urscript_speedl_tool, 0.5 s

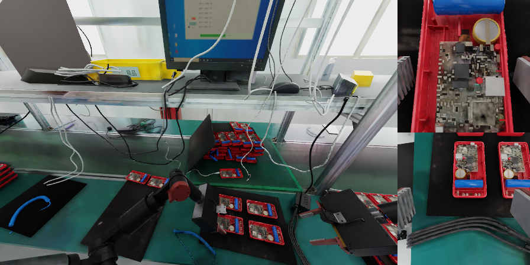R 356 498 196, -63 76 13, 20 -1 98, 70. L 97 605 262, 59 80 -12, -20 0 -98, 70. Base. Camera 629, 0 55 84, 100 0 0

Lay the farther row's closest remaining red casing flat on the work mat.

speedl(in_tool([0.000, 0.000, 0.000, 0.00, 0.00, 0.00]), a=5) # right
rq_move(0) # right
speedl(in_tool([0.049, 0.031, -0.145, 0.00, 0.01, 0.00]), a=5) # left
rq_move(2) # left
set_base([0.000, 0.000, 0.000])
